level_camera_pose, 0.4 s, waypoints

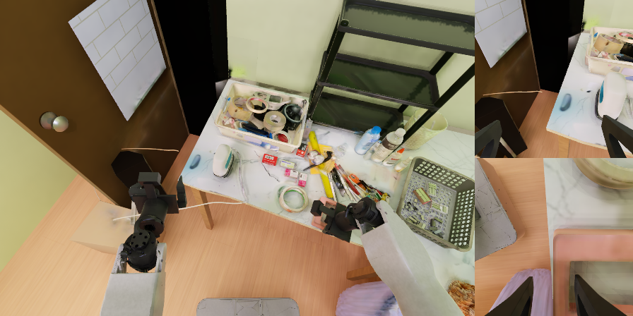R 308 795 221, -22 97 10, 42 0 91, 35. L -200 587 292, -3 33 94, 100 3 2, 89. Base. Camera 835, 1 85 53, 100 -1 0
R577699305478597510542500591035 L450647323497533594600503502089 B500500500

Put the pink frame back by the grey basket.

R576700306477597510542500591035
